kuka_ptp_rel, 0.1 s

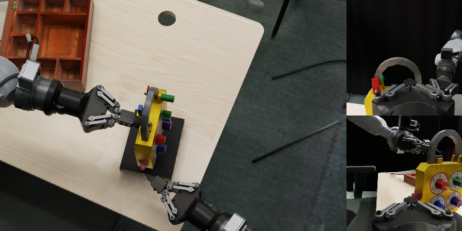R joints -41 55 -40 104 27 4 -15, 313 184 109, 24 96 -15, 97 -24 4, 0. L joints 47 -11 14 -90 -66 -25 63, 383 211 203, 17 -97 -18, -98 -18 2, 0. Camera 108 33 1015, 35 15 -92, 40 -92 0

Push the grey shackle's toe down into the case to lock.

R: PTP_REL {A1 -0.05, A2 -0.02, A3 -0.04, A4 0.05, A5 -0.05, A6 0.03, A7 0.02}
L: PTP_REL {A1 -0.03, A2 0.26, A3 -0.05, A4 -0.19, A5 -0.17, A6 0.11, A7 0.00}
